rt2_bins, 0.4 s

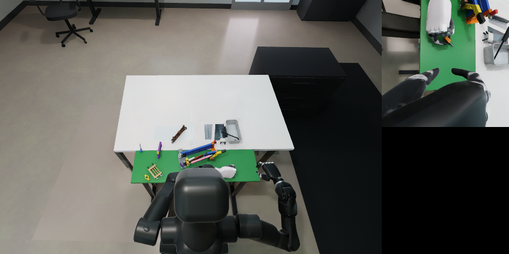R 315 -377 173, 38 41 -83, 91 -2 41, 20, tips 2 92 166, 2 133 185, -10 96 122, -27 101 119, -48 106 117. L 400 -275 6, 70 -51 -50, -58 -81 0, 20, tips -4 104 163, -3 145 171, 7 110 114, 24 113 115, 42 111 114. Camera -88 40 1249, 56 -3 -83, -4 -100 1

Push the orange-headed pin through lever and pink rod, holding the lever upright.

0 128 128 128 128 128 128 185 128 128 128 128 128 128 128 128 128 128 128 128 128 128 128 128 128 130 128 129 129 255 128 130 127 128 126 127 128 128 128 128 128 128 128 128 128
